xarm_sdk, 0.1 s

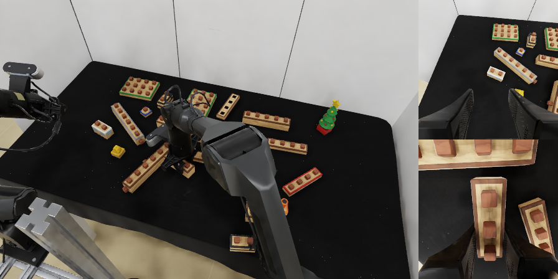R 291 31 39, -1 -1 -100, 94 -33 -1, 31. L 233 353 225, 66 12 -74, 18 -98 0, 48. Camera -133 -193 736, 60 20 -77, 32 -95 0
right.set_servo_cartesian([290.6, 31.1, 39.1, -179.4, 0.9, 70.8])
right.set_gripper_position(263)
left.set_servo_cartesian([233.2, 352.8, 225.1, -179.8, -41.9, 10.5])
left.set_gripper_position(405)

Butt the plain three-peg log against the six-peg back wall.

right.set_servo_cartesian([292.2, 35.3, 40.0, -179.9, 0.2, 71.4])
right.set_gripper_position(0)
left.set_servo_cartesian([233.1, 352.7, 225.0, -179.8, -41.9, 10.5])
